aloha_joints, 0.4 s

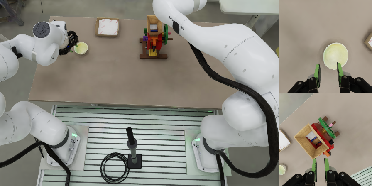R joints -6 -12 35 -106 5 110 67, 486 -107 332, 22 7 -97, -58 -79 -19, 19. L joints -28 -25 27 -159 25 160 -68, 465 373 94, 40 -4 -92, 67 -67 32, 40. Camera -204 -17 1076, 38 0 -92, 4 -100 1
[-0.480, -0.428, 0.477, -2.771, 0.442, 2.785, -1.192, 0.46, -0.106, -0.202, 0.607, -1.843, 0.084, 1.919, 1.169, 0.22]

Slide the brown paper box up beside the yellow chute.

[-0.592, -0.373, 0.526, -2.706, 0.442, 2.767, -0.971, 0.39, -0.106, -0.202, 0.607, -1.843, 0.084, 1.919, 1.169, 0.22]
